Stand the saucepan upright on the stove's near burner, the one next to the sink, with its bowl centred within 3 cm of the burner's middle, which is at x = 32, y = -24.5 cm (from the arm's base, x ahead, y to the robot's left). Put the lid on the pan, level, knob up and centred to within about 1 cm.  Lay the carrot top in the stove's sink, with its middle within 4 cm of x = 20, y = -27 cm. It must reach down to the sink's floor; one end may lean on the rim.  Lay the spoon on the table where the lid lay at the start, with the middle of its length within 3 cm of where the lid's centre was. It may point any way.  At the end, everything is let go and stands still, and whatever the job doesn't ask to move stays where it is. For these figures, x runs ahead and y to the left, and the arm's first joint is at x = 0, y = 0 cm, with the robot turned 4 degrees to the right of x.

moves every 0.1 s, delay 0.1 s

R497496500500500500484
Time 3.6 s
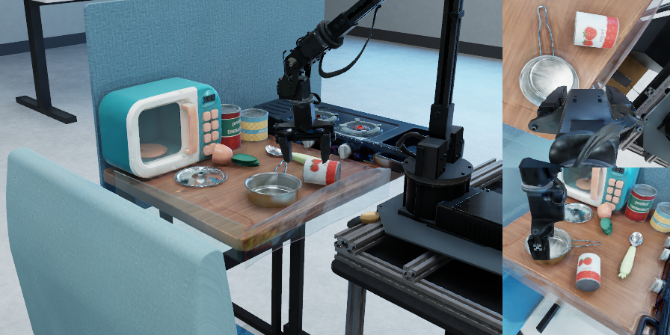C522 R524596504512599501403511521052

R494492498500499500484
R482492496499487502491
R471495493497475503500
R463500488496461505500
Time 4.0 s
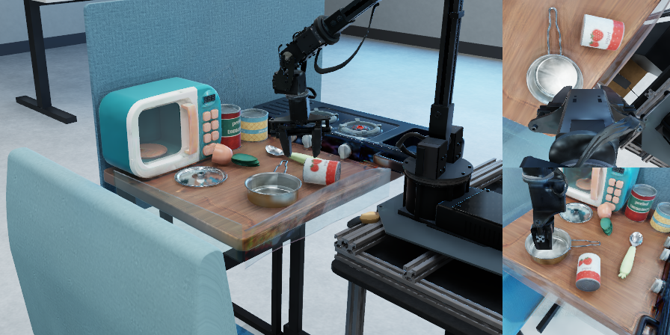C522 R519593505509600502401508506037

R461504486496451506500
R465510486497457505500
R468514487499465504500
R478520489499480502500
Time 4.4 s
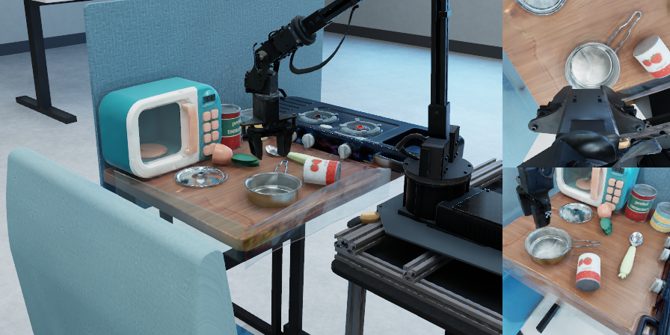C522 R506595501502600502414502449037

R485523490499493501500
R492520493
R496515494
R498508495
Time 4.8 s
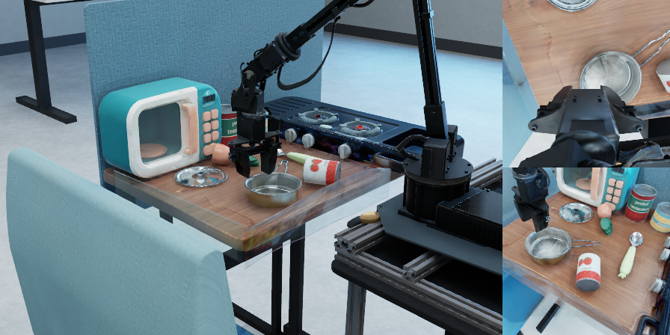C522 R502602500500600502417501445037

R498504495
R499503495
R499502495
R499502495
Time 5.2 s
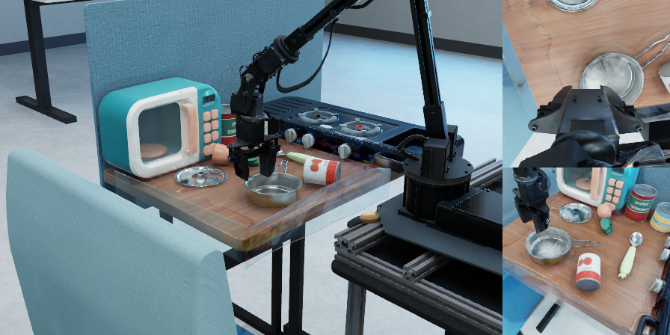C522 R502602500500600502417501444037

R499502496
R500501498
hold
hold
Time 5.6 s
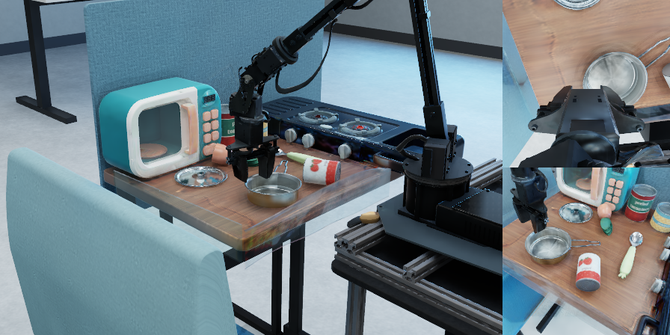C522 R501602499500600501417501444037

hold
R499504500
R500507500
R500513500
R499518500
R500519499
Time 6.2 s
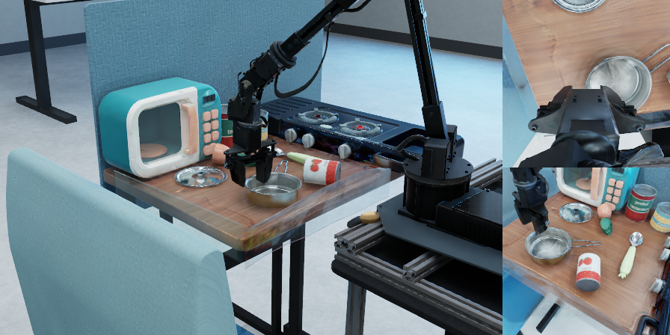C522 R500607500498600502417500444037

R502517498
R501512499
R501507499
R501503499
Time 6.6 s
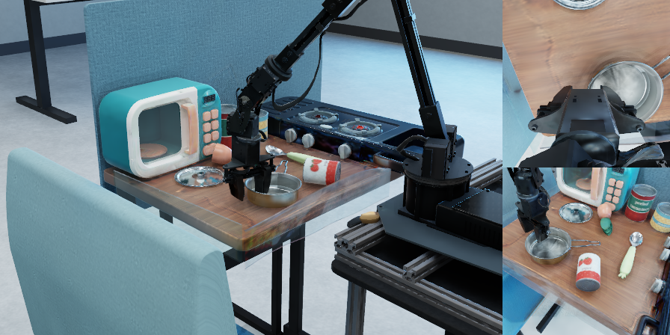C522 R500611500499600502417500444037

R501502499
hold
hold
hold
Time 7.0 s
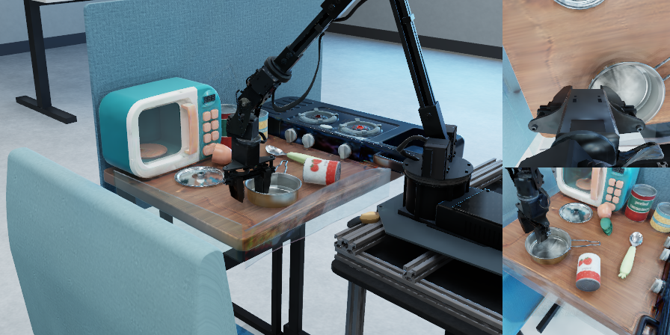C522 R500612500499600501417500444037

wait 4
R500500500500500500463
R500500500500500500463
R500500500500500499477
R499500500500500500493
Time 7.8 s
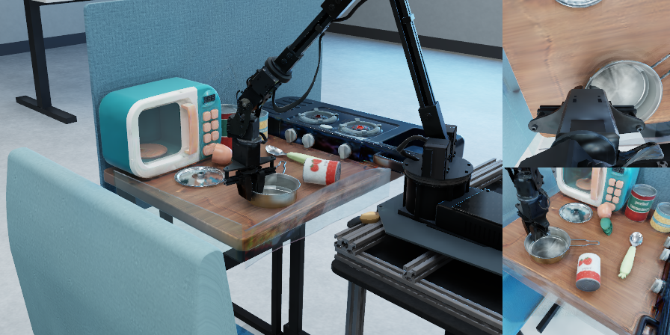C522 R500612500499600501417500444008

R500500500500500500493
R500500500500500500493
R500494500
R500487500
R500471503
R501460506
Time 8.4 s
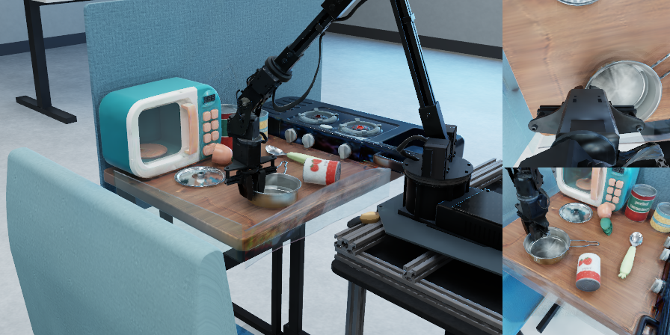C522 R502610499503600500418503444007

R505455517
R511458526501499503494
R522467540501499503494
R529474547502499503494
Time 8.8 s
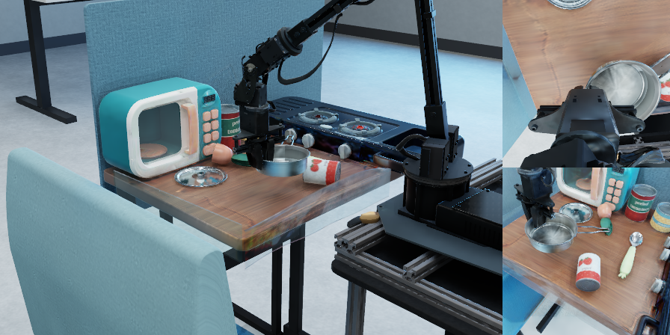C522 R506596505503600499421502439007

R535482552502500502494
R538487553501500501494
R540489553501500501494
R540490553501500501494
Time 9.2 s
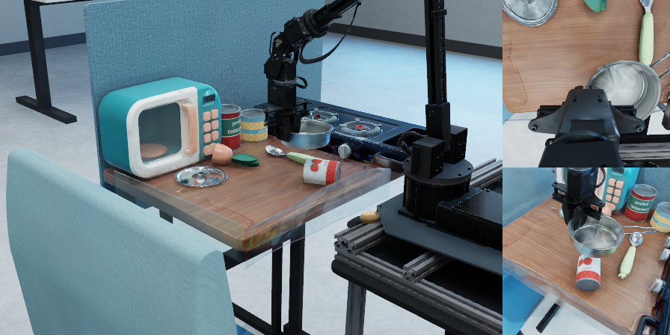C522 R520591524502600500425501434007

R540491552501500501494
R540492552501500501494
R539494548501500500494
R537494545501500500494
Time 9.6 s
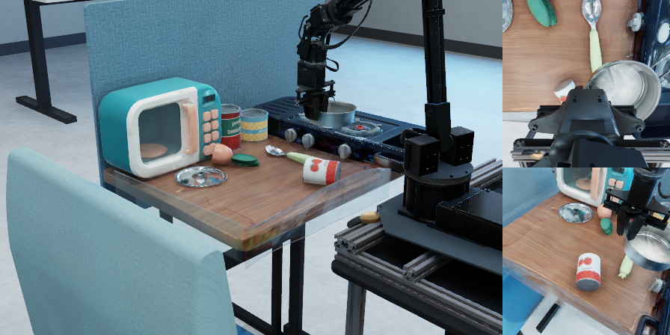C522 R534589542501600501428501431007

R534497540
R532500537501500500494
R527506531
R524510526
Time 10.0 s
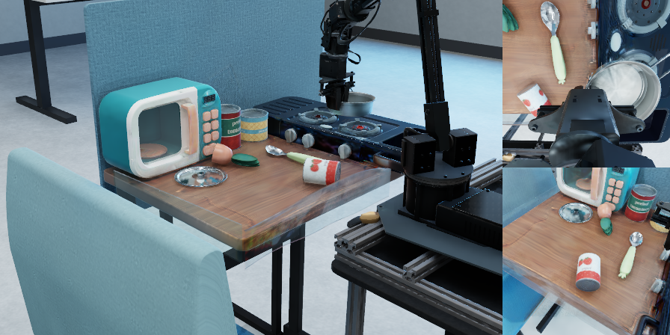C522 R544589556501600501429502429007

R518514519
R513516513
R508515507
R505512505
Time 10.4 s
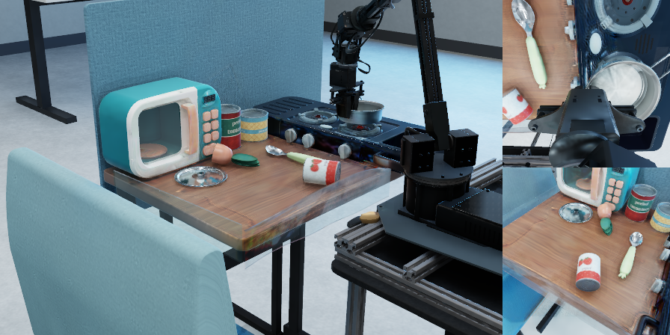C522 R548596560501600500429501430007

R504507503
R504504502
R504500502
R504499503
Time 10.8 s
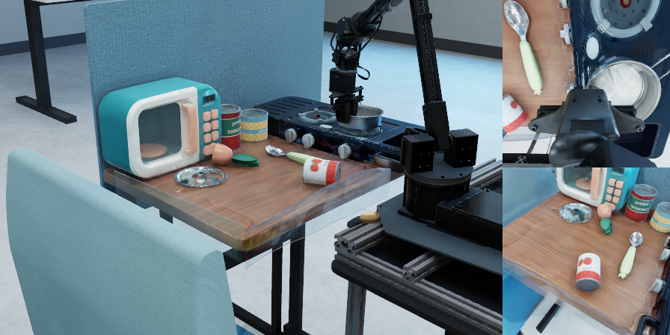C522 R548598561501600501429502430007

R504499502
R504499502
R504499502
R504499502
R503499502
R503499501
hold
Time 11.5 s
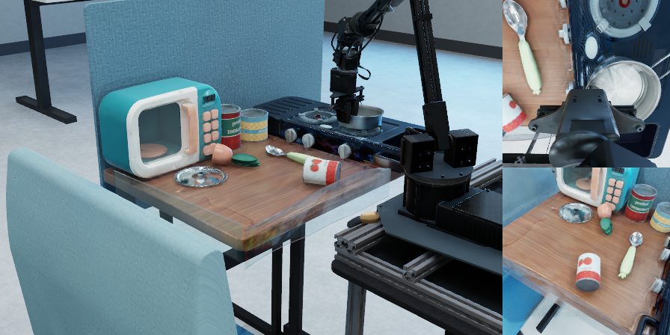C522 R549598561501600501429502430007

hold
hold
hold
hold
R500500500500499500530
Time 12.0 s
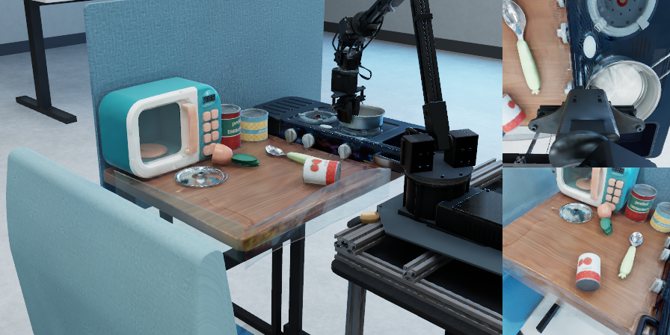C522 R549598562501600501428502430007

R500500501500500500530
R500500500500500500522
R499501499499500500505
hold
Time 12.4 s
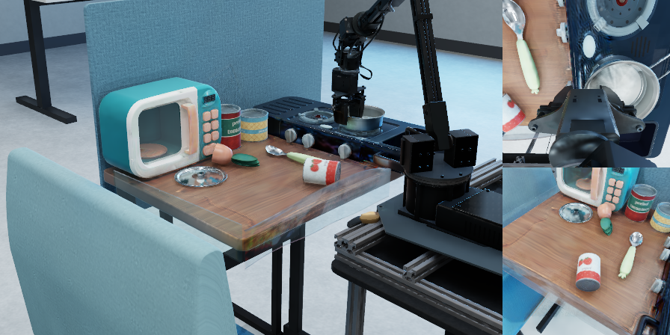C522 R549598562501600501429502430035

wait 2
R500494500
R499487501
R494476499
R488467499
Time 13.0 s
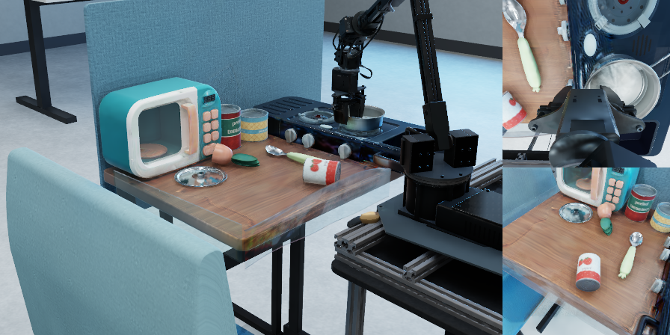C522 R549596561502600498429500430036

R473471493502496501500
R461479487502494501500
R445492478502486501500
R437501473501481501500
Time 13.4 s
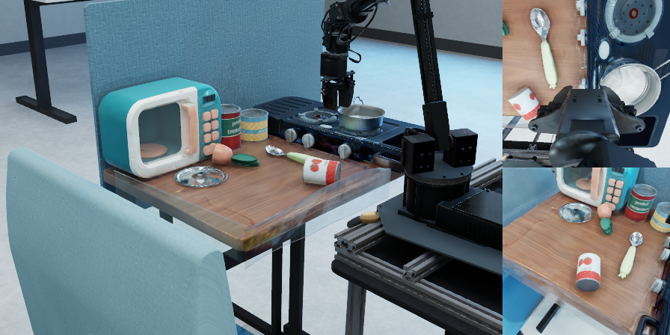C522 R538589558501600500434501425036

R433507470500478500500
R433511469500478500500
R433512468500478500500
R434514468500478500500
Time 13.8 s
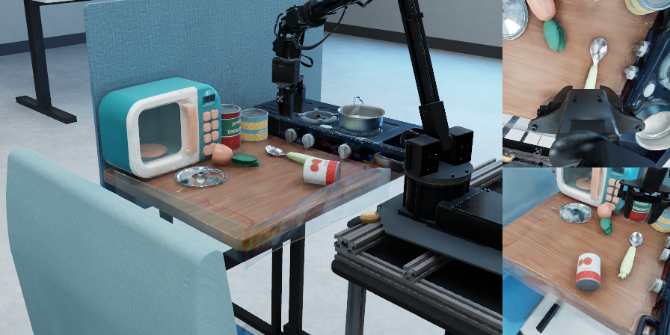C522 R514591546501600500458501409036

R435515469500477500500
R434514468500477500500
R440517470500481500500
R446521472500484500500
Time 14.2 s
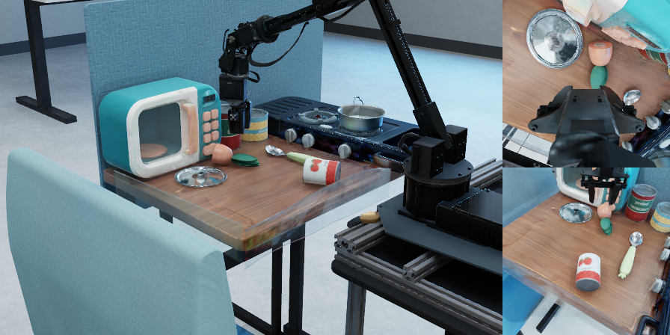C522 R489596537499600502483502402036

R462525479500491499500
R474527484500496499500
R487521491
R494515495
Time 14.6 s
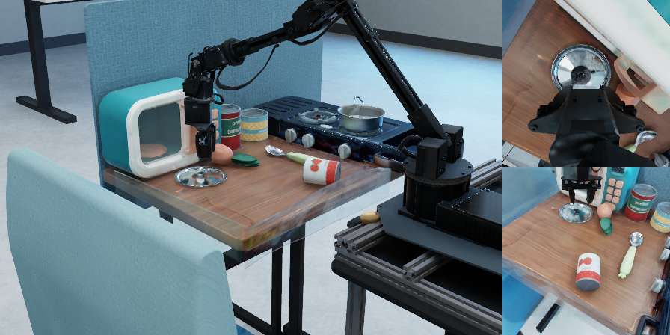C522 R479606531501600500492500400036

R497506498
R498502498
R497500498
R497500498
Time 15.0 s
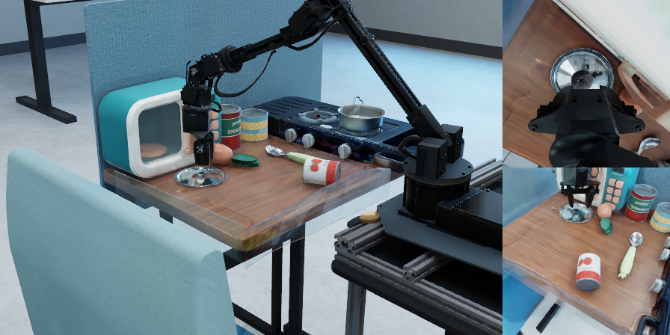C522 R479607531500600500492500400036

R497500498
R498500498
R498500499
hold
hold
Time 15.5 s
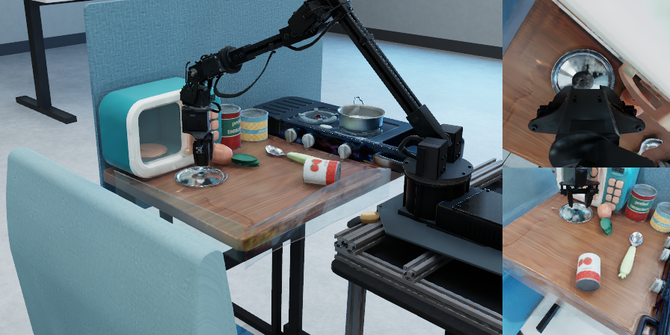C522 R478607531500600501492501400036

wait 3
R500502500
R498505499
R498507500
R498508500
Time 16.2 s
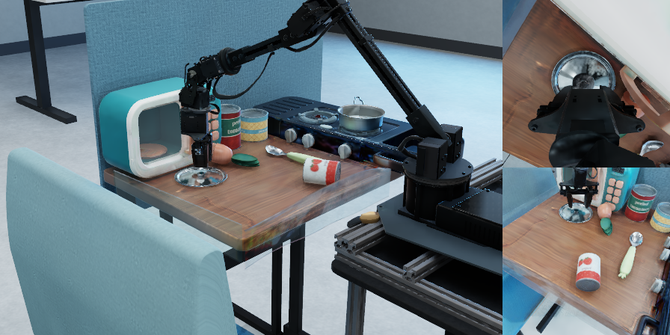C522 R478609531500600501492501400036

R498508500
R499507500
R499507500
R500507500
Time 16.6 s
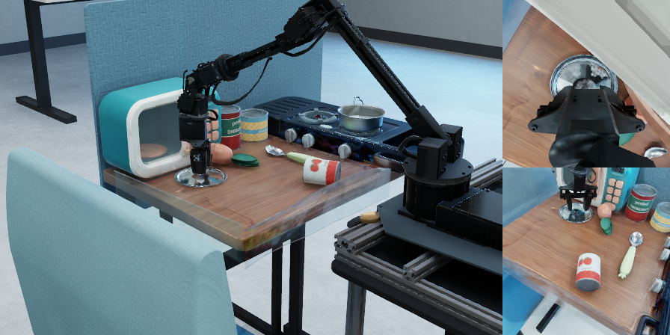C522 R477612531500600501492501400036

R500507500
R500507500
R501507501
R500506500
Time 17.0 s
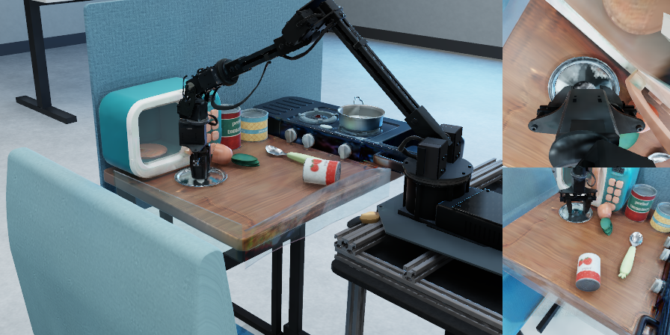C522 R477613531500600501492501400036

R500500500
R500500500
hold
hold
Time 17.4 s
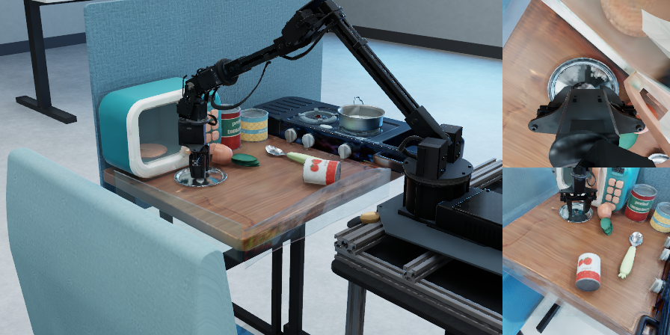C522 R476613531499600501492501400036

hold
R501502499
R501501500500500500464
R501501500500500500464
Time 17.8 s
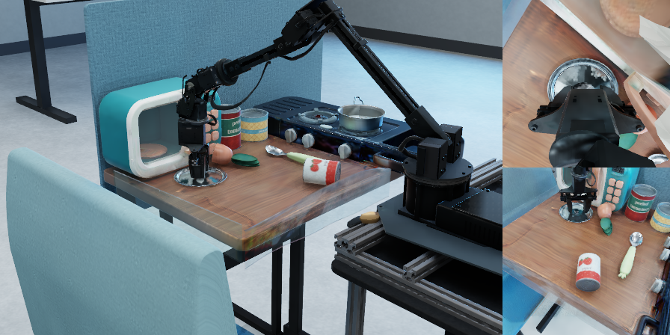C522 R476613531499600501492501400023

R501501500500500500478
R501501501500500500489
R501500501500500500489
R500500500500500500489
R500494498
R500489497
R501474493
R501461488
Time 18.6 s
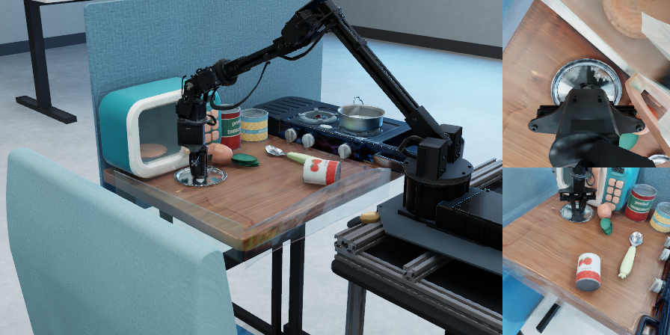C522 R477613530501600500491500400012

R509454492
R515452498502499503490
R531462509
R542468518
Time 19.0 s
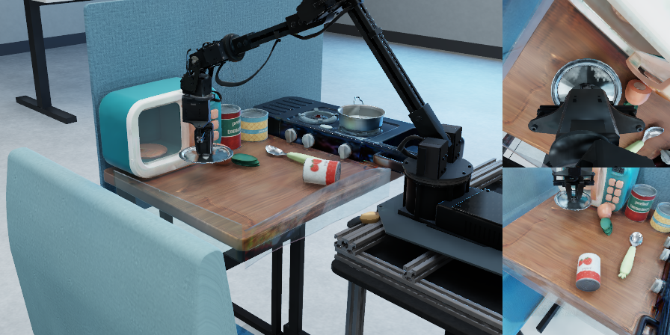C522 R482598526500600501493501400012

R550476529
R553482534501503501490
R553485533
R553485532
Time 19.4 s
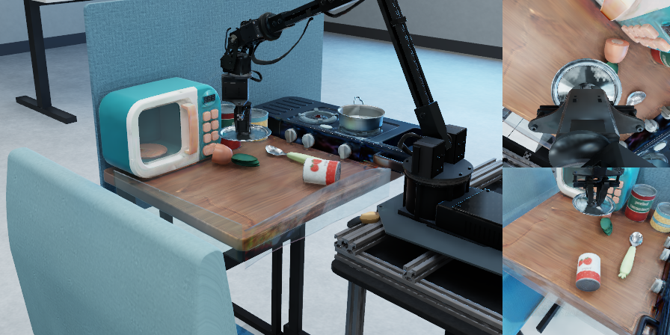C522 R502593537501600500492500400012

R553485532
R554486532
R554486531
R554486532501501500490
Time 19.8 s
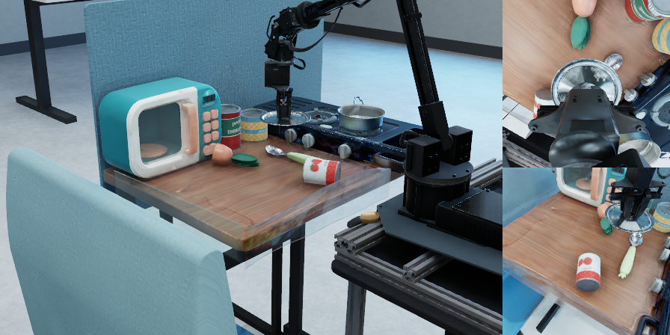C522 R521589550500600501493501400012

R554486531
R554486531
R552489530
R549491528
